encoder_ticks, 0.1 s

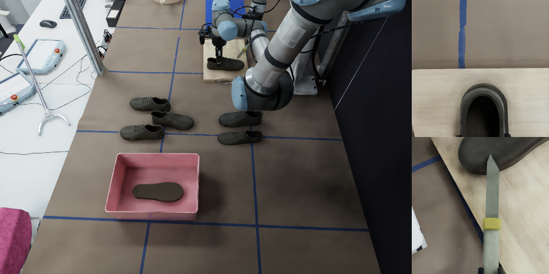R joints 5 -89 120 -63 86 25, 191 -204 54, 12 23 -97, 88 -47 0, 18. L joints -21 -143 -83 -89 -104 -77, 361 -41 59, 0 0 -100, 4 -100 0, 48. Camera 382 1123 1031, 2 -57 -82, -100 -3 -1
2100,1032,3413,1332,3027,2329,18,1805,420,1109,1039,862,1167,48

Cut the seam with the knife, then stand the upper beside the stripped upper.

2068,1038,3421,1315,3000,2346,0,1805,420,1109,1039,862,1167,8
